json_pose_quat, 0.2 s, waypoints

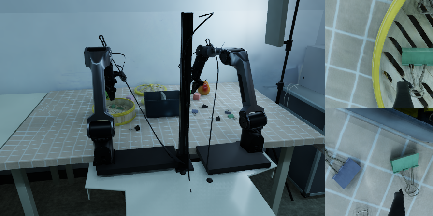R 423 -142 111, 6 28 -96, 91 37 17, 51. L 429 285 98, 12 -3 -99, -97 -22 -11, 48. Camera -801 186 565, 90 -13 -41, -14 -99 0
{"right": {"position": [0.423, -0.142, 0.111], "rotation": [0.051, -0.546, -0.825, -0.135], "gripper": 0.051}, "left": {"position": [0.429, 0.285, 0.098], "rotation": [0.027, -0.780, 0.623, -0.057], "gripper": 0.048}}

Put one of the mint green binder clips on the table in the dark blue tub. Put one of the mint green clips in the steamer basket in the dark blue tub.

{"right": {"position": [0.422, -0.150, 0.089], "rotation": [0.072, -0.538, -0.831, -0.121], "gripper": 0.052}}
